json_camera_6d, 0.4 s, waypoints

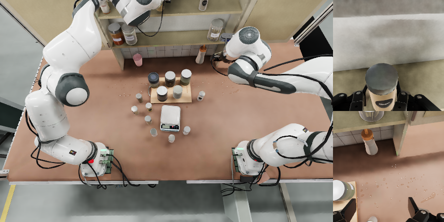R 340 -305 882, 9 -7 99, 99 11 -8, 84. L -37 -603 771, 12 -57 81, 99 12 -6, 44. Camera 1048, -1 -36 -93
{"right": {"position": [0.340, -0.305, 0.882], "rotation": [0.102, -0.991, -0.084, 0.991, 0.109, -0.079], "gripper": 0.084}, "left": {"position": [-0.037, -0.603, 0.771], "rotation": [0.061, -0.811, -0.582, 0.991, 0.121, -0.064], "gripper": 0.044}}

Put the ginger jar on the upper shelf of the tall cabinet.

{"right": {"position": [0.302, -0.205, 0.941], "rotation": [0.258, -0.919, -0.297, 0.942, 0.307, -0.133], "gripper": 0.066}, "left": {"position": [-0.028, -0.606, 0.780], "rotation": [0.061, -0.806, -0.589, 0.991, 0.119, -0.060], "gripper": 0.022}}
